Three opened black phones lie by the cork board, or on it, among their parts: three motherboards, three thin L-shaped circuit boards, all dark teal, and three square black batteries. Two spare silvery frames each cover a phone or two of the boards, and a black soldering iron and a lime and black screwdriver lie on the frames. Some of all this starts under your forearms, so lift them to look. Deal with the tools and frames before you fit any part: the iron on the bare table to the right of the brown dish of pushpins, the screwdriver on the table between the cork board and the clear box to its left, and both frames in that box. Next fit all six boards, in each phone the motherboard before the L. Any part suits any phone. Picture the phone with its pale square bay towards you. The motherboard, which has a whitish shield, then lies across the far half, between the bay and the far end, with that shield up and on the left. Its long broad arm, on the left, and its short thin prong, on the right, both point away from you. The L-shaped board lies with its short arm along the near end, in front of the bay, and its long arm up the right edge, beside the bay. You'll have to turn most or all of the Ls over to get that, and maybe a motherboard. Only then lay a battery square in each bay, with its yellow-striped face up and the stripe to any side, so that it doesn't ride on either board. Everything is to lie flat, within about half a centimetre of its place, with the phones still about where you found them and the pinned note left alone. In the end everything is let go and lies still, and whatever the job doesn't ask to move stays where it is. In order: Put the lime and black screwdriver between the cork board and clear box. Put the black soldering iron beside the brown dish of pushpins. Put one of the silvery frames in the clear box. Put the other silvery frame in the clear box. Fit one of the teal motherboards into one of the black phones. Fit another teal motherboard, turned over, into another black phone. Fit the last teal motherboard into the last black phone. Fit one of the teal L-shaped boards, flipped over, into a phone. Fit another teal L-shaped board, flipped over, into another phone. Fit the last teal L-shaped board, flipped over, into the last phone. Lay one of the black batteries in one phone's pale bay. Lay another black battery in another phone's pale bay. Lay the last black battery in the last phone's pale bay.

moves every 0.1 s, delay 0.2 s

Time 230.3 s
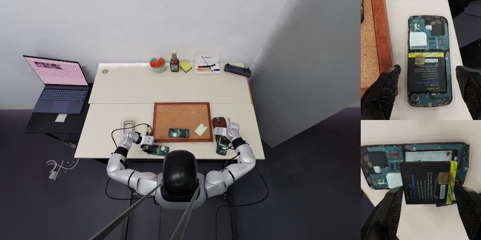C564 R567744331499600496529504596053e571686289 L456742320562578488483498401060e420694281

hold
hold
R499503501
R499506501
R499508502
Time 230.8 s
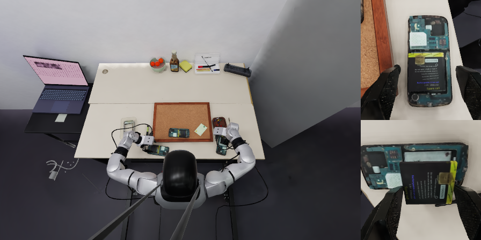C564 R566745331499600496528504596053e571686290 L456742320562578488483498401060e420694281

R501509501
R501510500
R502509499
R501509499
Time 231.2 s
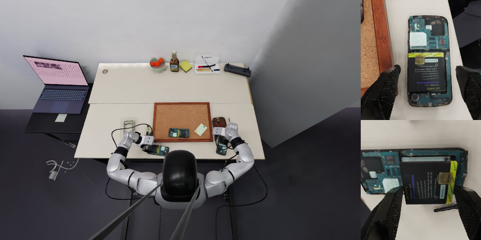C564 R566747332499600497528503596053e570687290 L456742320562578488483498401060e420694281

R501507499
R501506499
R502503499
R501503499
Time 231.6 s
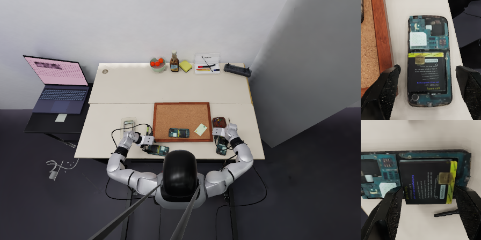C564 R566749332499600497528503596053e570688291 L456742320562578488483498401060e420694281

R501502499
R501502498
R501502498
hold
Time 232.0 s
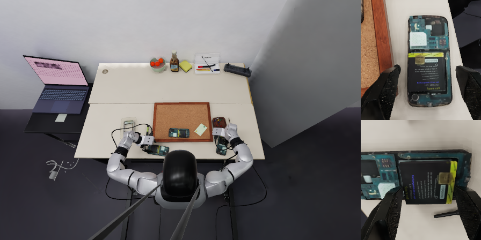C564 R566749332499600497528504596053e570689291 L456742320562578488483498401060e420694281

hold
hold
R501500500499500500514
R500500500499500500514
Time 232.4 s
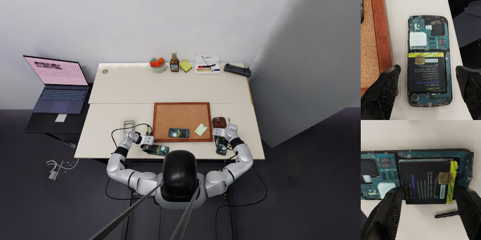C564 R566749332499600497528503596053e570689291 L456742320562578488483498401060e420694281

R500500500499499500512
R498499501
R498499501
hold
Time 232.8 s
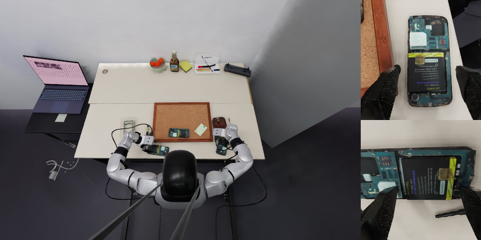C564 R566749332499600496528504596065e570689291 L456742320562578488483498401060e420694281

hold
R500495501
R500490501
R500482500
R502477499
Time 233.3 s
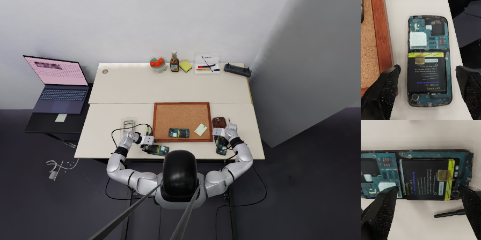C564 R566748332499600496527504596065e570688291 L456742320562578488483498401060e420694281

R501484499
R500493499
hold
hold
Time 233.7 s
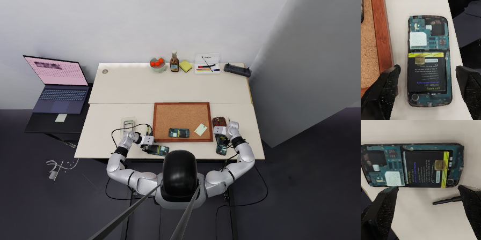C564 R566743332500600495527505596065e570685290 L456742320562578488483498401060e420694281

hold
hold
hold
hold
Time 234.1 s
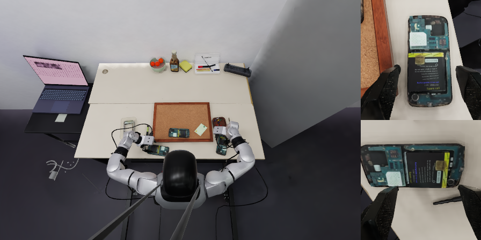C564 R566742332500600496527504596065e570685290 L456742320562578488483498401060e420694281

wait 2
R500496500 L498496500
R500493500 L495493501
R500488501 L491487502
R500485502 L489482503
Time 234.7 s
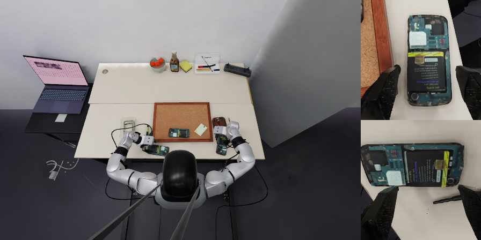C564 R567741332499600495527505596065e571684290 L455741319561578487483497401060e420693281

R500485502 L490482504
R500488502 L492484503
R499493501 L496490503e499490502
R500497501e500493500 L498494502e499491502
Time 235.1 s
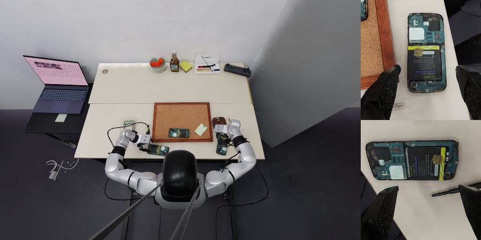C564 R567737332499600495527505596065e571682290 L452737320561578487483497401060e419691280

Re500494500
hold
R499503498
L500499502
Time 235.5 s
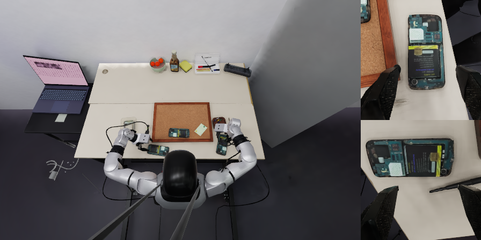C564 R567735332501600496527504596065e571681290 L451736320561578487482497402060e419689281

L500499502
hold
hold
hold
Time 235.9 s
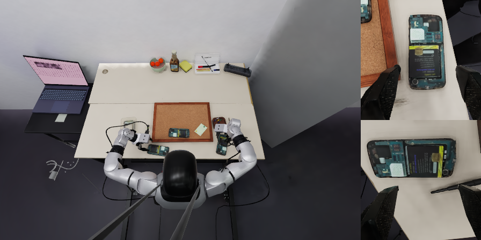C564 R567736332500600496528504596065e571681290 L451735320561578487483497402060e419689281

hold
hold
hold
hold
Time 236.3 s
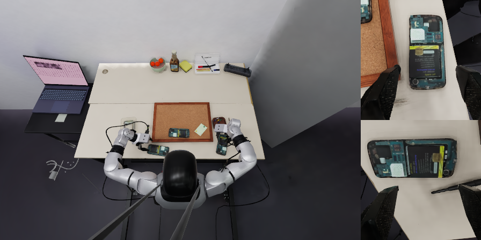C564 R567736332500600495527504596065e571681290 L451735320561578487483497402060e419689281

hold
hold
hold
hold
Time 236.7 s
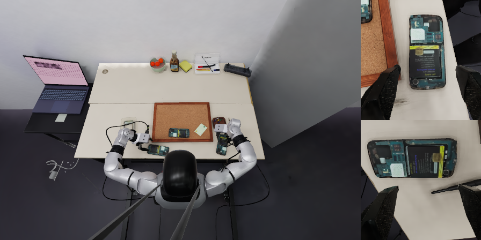C564 R567736332500600495527504596065e571681290 L451735320561578487483498402060e419689281

hold
hold
hold
hold
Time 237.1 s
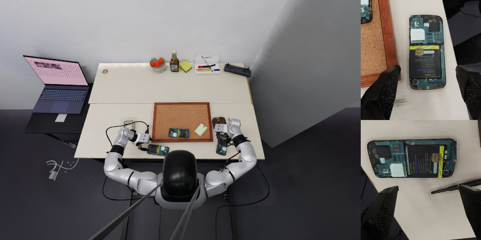C564 R567736332500600495527504596065e571681290 L451735320562578487483498402060e419689281

done
